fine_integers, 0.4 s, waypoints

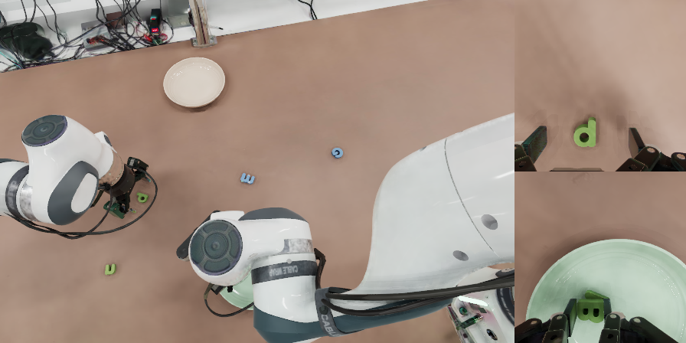R 196 40 38, -1 0 -100, 59 -80 0, 30. L 442 265 14, 0 -1 -100, 87 -49 1, 84. Camera 141 1 747, 38 -8 -92, -22 -98 0
19626,3998,3756,29823,9817,-139,3014,44247,26511,1369,27046,15814,-66,8400

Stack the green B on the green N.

19609,3889,3960,29818,9828,-128,0,43871,26712,1470,27066,15847,-88,8378
